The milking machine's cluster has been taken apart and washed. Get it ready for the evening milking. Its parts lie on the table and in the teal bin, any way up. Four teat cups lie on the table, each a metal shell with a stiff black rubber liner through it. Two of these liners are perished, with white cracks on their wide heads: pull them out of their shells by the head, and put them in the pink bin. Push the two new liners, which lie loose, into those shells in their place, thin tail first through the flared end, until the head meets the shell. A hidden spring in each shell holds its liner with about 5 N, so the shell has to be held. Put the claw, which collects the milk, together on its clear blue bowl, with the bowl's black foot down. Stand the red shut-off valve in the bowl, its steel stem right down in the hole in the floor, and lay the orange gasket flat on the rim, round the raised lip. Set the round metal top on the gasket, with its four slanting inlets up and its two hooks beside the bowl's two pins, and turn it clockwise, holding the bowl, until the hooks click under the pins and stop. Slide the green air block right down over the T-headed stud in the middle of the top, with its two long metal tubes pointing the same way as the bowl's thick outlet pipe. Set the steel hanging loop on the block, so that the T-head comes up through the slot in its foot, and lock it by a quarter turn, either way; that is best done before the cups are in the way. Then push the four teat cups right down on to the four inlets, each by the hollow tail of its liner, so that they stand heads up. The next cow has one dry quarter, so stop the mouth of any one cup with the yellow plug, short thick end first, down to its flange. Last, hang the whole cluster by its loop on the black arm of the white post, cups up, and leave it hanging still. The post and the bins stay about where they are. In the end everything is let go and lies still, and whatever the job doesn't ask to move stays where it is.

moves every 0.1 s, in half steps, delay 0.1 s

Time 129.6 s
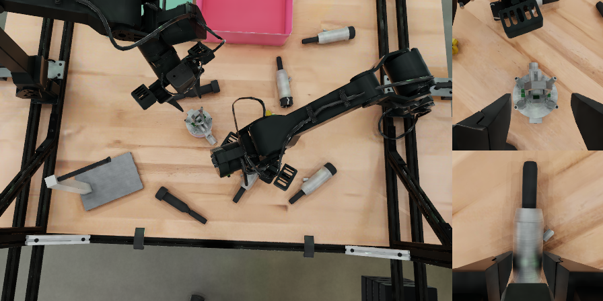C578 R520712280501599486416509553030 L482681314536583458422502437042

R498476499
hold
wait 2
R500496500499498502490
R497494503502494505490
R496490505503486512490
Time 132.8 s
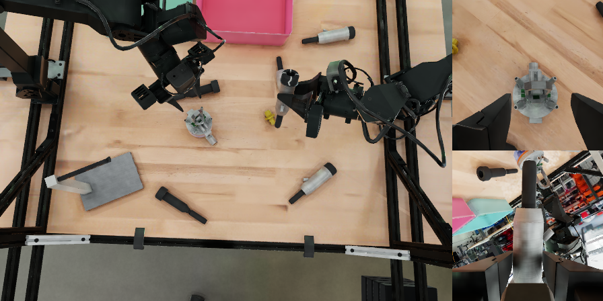C578 R529666317409528530459452422030 L482681314536583458422502437042

hold
hold
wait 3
L504500500499498497500
L515498500495494496500
L533492503490486493500
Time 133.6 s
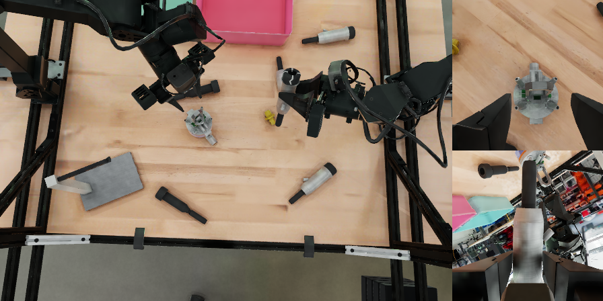C578 R530666317409528531459452422030 L482681314537582458423502436042

L548486505485480489500
L561482509479474487500
L570474510474470485500
L573470511470468483500
L574464514467470482500
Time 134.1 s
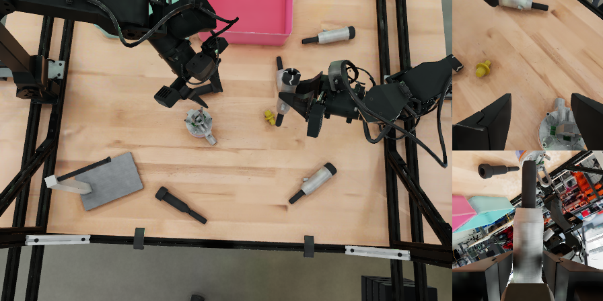C578 R530666317409528531459452422030 L496677315555571455438498421042

L574460516462472482500
L570454519458474480500
L563448520458476480500
L555446519458480480500
L546450519459484483500
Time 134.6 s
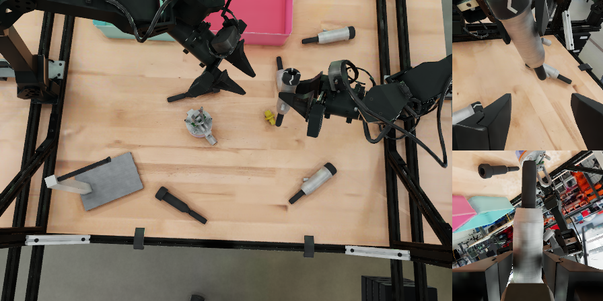C578 R530666317409528531459452422030 L514667320576544452458478412042

L537452516461490484500
L528454516467494486500
L520462515471496488500
L515468511476496490500
L509476508483498493500
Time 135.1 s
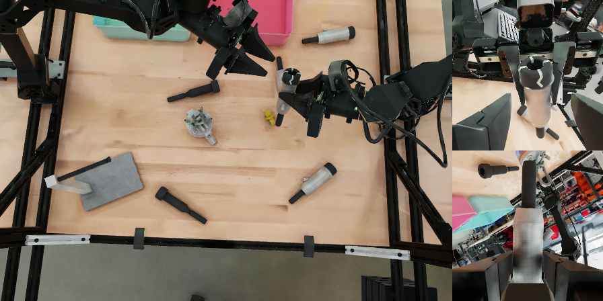C578 R530666317409528531459452422030 L522656324585519450462457418042

L504488506491500496500
L502496501
hold
hold
hold
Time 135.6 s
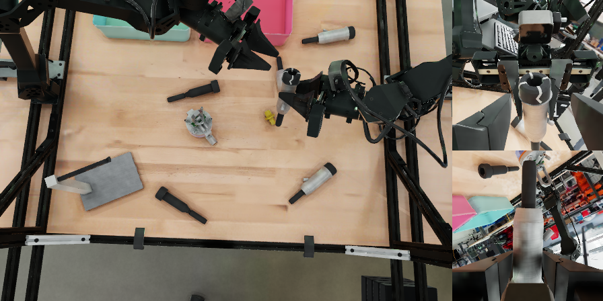C578 R530666317409528531459452422030 L523654325585514450461454420042

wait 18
L509504495498500499517
L520510489498500499517
L524512484497502501510
L523508486
L516506492
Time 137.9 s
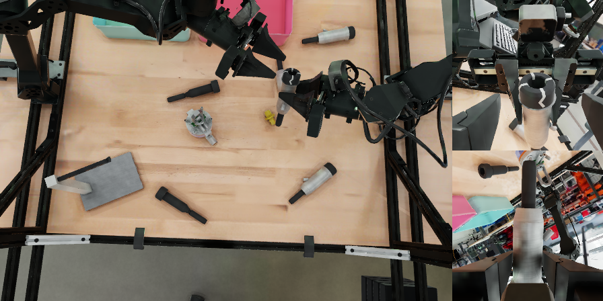C578 R530666317409528531459452422030 L527656323585514449461452421059

L516502492
L521502487
L524502484
L525502482
L520500489
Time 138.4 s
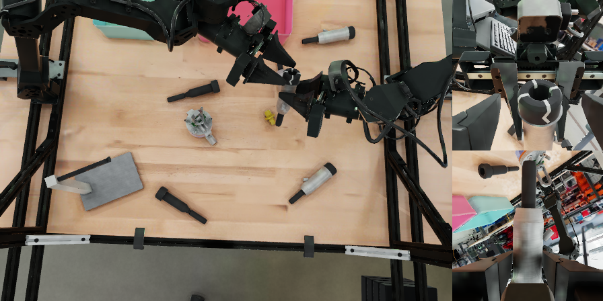C578 R530666317409528531459452422030 L532657320585514449460453422059

L510500496498500499460
L503502499498500499460
L500502500500500500460
L500502500499500502467
L500500500499500502467
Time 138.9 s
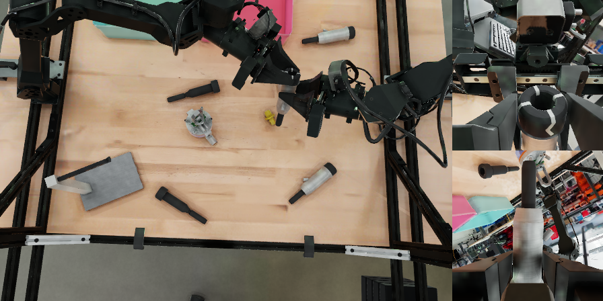C578 R530666317409528531459452422030 L534657318585513449460452422034

L500500500500500500467
L501488507
L501476513
L505446528
R500502496 L508420547
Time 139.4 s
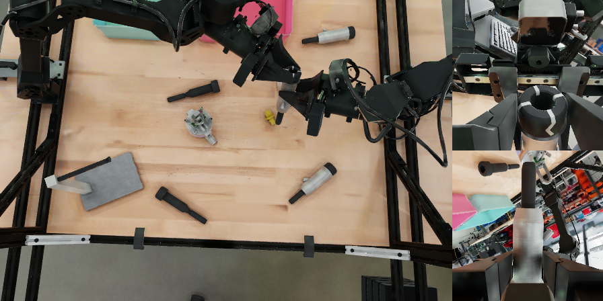C578 R530665318409527532458452423030 L534655320584515448461451422034

R499506497 L508402553
L507408551
L507408551
L508416547
L505430530
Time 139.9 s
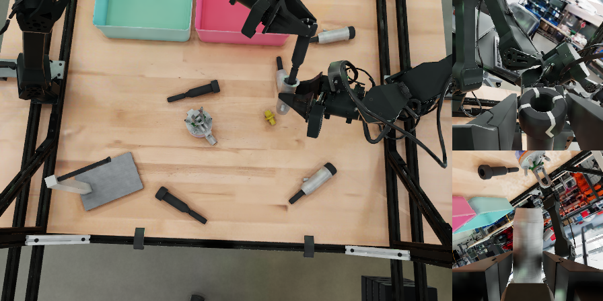C578 R530666317409528531459452422030 L537633333585513449461451422034

L500442515
L501472503
L500492500
hold
hold
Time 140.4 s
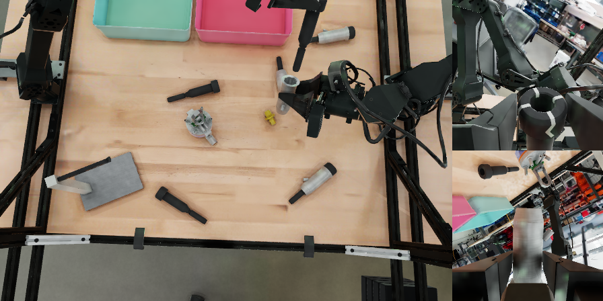C578 R529666317409528531459452422030 L538624336585513449461451422034

hold
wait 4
L500504504498498504490
L503512514493494510490
L506524531483486519490
L508538549473480528490
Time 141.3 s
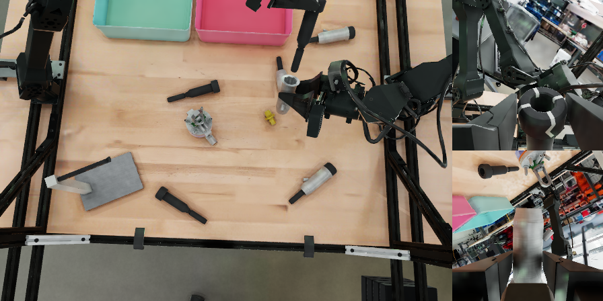C578 R529666317409528531459452422030 L538625338585515450464448423034

L507552560466474535490
L505566571459470541490
L503574581453462543490
L495580589450458546490
L488584590446454547490
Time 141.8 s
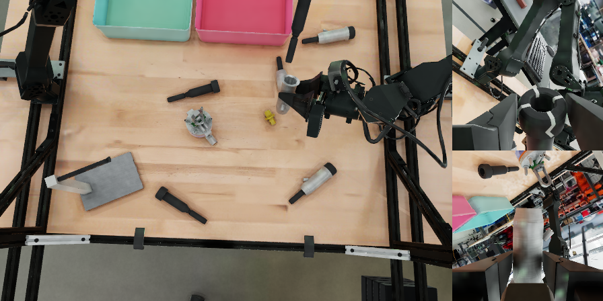C578 R529666317409528531459452422030 L538640354589531467506420441034

L480586594446450545490
L473584590448448541490
L467586588449446539490
L461582581450446535490
L458574573454448533490
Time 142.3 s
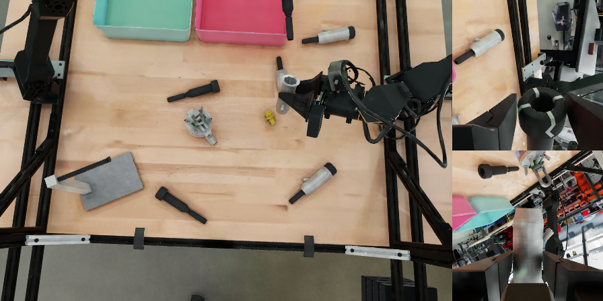C578 R529666317409528531459452422030 L530661376583554488554416494034

L459566565460452529490
L461556557468456524490
L464544544474464520490
L472534531481472514490
L483520521488484508490
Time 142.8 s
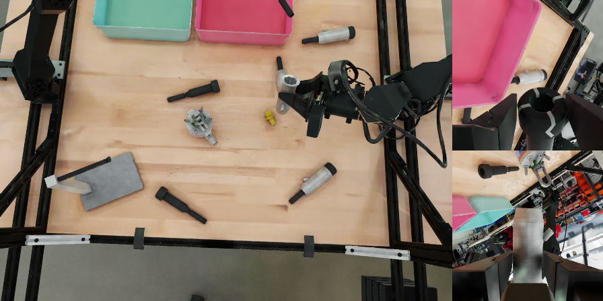C578 R529666317409528531459452422030 L520675390571570501564434539034

L493510510495494502490
L499498502
hold
hold
hold
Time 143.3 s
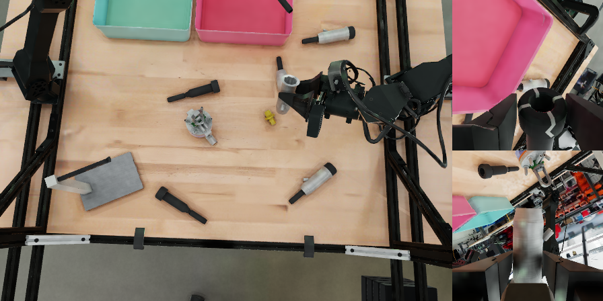C578 R529666317409528531459452422030 L519677391570572501564437545034

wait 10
L498510499498496504490
L489538500487486514490
L477572499474472526490
L462602502466458535490
L449616498462450543490
L439618496465444546490
L434608492472446547490
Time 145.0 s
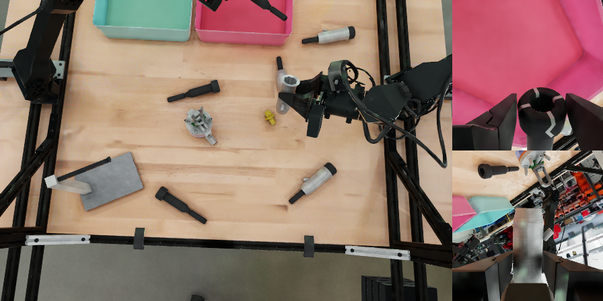C578 R529666317409528531459452422030 L510697390547588501558468575034

L437592491478452541490
L447570493484460532490
L467542495491474520490
L486518496496490509490
L496504498
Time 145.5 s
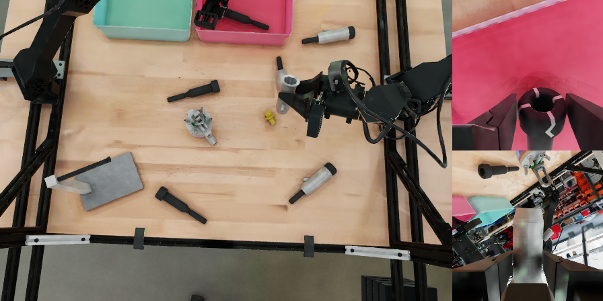C578 R529666317409528531459452422030 L497714388520598500534493594034

hold
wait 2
L500500500500500500515
L499500502500500500515
L501502498500500500513
hold
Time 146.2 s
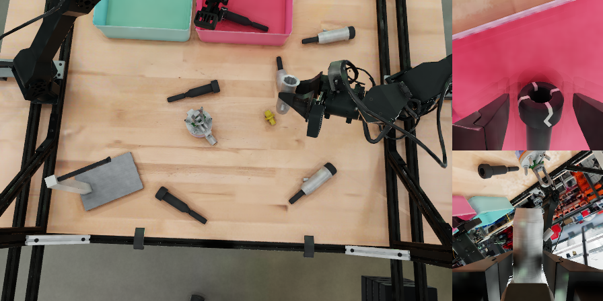C578 R529666317409528531459452422030 L497714388520598500534493594047

hold
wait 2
L491464501
L484432497
L489430500501500498510
L494452500499500502510
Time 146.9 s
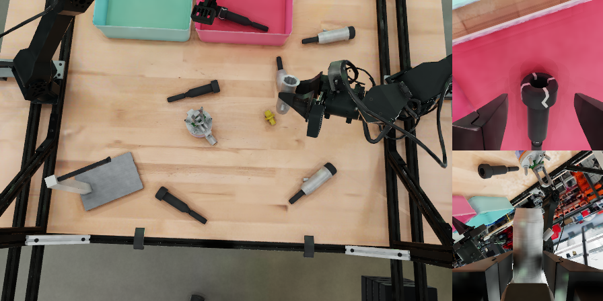C578 R529666317409528531459452422030 L496706388520598500534493594049

L502478501500500500506
L500494500
L498504499
hold
hold
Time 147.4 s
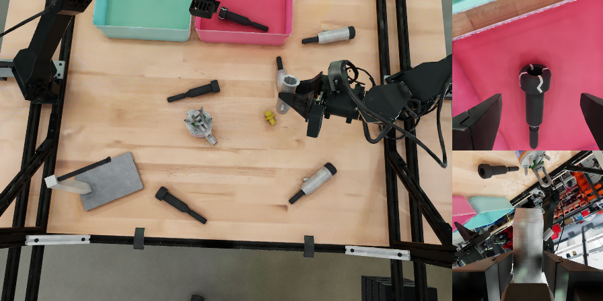C578 R529666317409528531459452422030 L495702388520598500534493594056

L501498498502504501500
L499496493502512501500
L495492487504522500500
L491492475506534502500
L489490469507542503500
